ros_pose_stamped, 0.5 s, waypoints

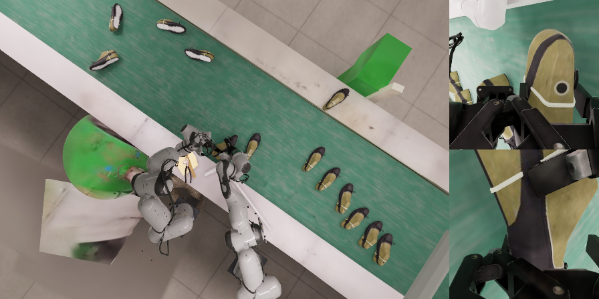R 612 335 60, 24 58 -78, 36 69 63, 89. L 538 351 58, 6 -78 -63, 12 63 -77, 57. Camera 496 260 1511, 5 4 -100, 57 -82 -1
right_pose: {position: {x: 0.6124, y: 0.3355, z: 0.0605}, orientation: {x: 0.216, y: 0.918, z: 0.329, w: 0.051}}
right_gripper: {position: 0.0887}
left_pose: {position: {x: 0.5377, y: 0.3511, z: 0.0581}, orientation: {x: 0.042, y: 0.901, z: -0.428, w: 0.051}}
left_gripper: {position: 0.0570}

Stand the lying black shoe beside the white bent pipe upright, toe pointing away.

right_pose: {position: {x: 0.6155, y: 0.3344, z: 0.0461}, orientation: {x: 0.218, y: 0.915, z: 0.335, w: 0.053}}
right_gripper: {position: 0.0884}
left_pose: {position: {x: 0.5478, y: 0.3525, z: 0.0580}, orientation: {x: 0.047, y: 0.905, z: -0.419, w: 0.052}}
left_gripper: {position: 0.0168}
